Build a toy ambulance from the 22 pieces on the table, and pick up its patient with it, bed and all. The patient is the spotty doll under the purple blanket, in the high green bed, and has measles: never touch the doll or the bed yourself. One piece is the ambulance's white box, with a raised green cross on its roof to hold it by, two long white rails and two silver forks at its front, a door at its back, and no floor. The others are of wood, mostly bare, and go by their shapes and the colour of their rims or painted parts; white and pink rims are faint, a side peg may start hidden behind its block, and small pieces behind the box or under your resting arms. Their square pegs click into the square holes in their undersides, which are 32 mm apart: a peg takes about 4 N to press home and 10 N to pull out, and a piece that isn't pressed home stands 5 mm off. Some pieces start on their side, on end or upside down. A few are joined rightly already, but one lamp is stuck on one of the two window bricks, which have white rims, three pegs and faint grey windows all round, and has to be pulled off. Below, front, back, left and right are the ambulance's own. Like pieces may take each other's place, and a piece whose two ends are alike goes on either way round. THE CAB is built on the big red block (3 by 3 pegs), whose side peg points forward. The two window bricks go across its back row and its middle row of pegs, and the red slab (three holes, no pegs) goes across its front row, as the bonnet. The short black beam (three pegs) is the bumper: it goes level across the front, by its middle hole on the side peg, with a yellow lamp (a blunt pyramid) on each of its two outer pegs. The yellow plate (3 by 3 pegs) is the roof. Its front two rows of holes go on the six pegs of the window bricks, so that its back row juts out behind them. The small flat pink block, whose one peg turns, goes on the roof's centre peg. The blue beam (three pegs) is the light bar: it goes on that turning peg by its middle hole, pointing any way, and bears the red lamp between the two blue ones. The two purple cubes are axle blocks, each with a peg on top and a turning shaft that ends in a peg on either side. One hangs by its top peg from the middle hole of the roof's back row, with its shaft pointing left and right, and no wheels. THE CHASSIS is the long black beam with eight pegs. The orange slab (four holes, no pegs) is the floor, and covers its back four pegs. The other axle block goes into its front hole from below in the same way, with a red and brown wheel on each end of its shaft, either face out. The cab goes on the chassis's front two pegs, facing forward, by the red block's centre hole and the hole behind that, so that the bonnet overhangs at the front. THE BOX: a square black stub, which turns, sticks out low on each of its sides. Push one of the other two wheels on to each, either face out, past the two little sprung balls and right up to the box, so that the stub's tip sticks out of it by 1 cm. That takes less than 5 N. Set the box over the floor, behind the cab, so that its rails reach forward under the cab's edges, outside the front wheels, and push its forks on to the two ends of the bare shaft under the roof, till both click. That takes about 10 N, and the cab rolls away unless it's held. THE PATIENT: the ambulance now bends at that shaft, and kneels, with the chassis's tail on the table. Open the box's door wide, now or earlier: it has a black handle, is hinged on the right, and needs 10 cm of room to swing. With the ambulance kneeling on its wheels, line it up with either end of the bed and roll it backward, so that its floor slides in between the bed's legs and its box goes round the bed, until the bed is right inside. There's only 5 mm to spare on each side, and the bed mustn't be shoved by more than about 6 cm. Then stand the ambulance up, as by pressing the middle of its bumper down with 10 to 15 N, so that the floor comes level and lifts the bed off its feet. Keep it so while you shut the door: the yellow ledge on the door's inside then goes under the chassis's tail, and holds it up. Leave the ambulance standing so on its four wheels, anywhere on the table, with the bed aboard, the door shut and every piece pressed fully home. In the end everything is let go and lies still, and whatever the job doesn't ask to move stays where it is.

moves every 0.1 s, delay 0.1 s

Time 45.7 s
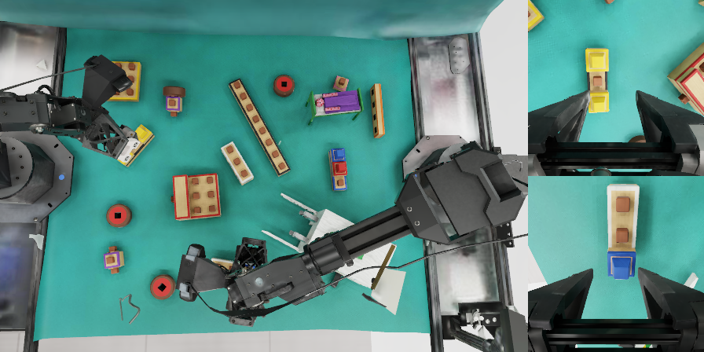C580 R506691229497600499515502599048 L445677302534593515578480441047

R503521506501501496500 L517487517509498481500
R503518506501501496500 L520491518509499481500
R503515505501501497500 L522492517509500481500
R503515506501501497500 L523492513508501481500
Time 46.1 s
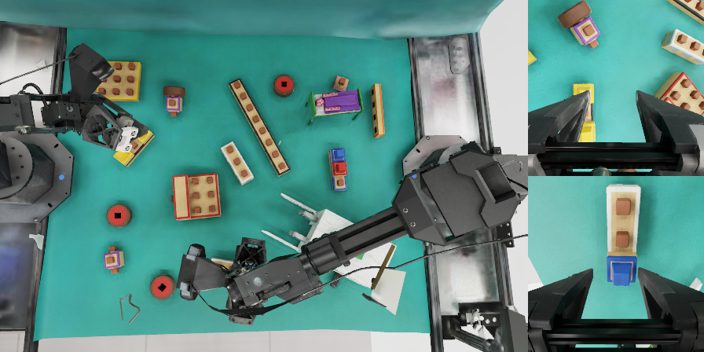C580 R506693229498600499515502599048 L453672307556579525573467440047

R503514505501501497500 L523491511507502481500
R503514505501501497500 L522489506506504481500
R502513505501501497500 L520489502505506481500
R502510504501501497500 L518488496504507480500
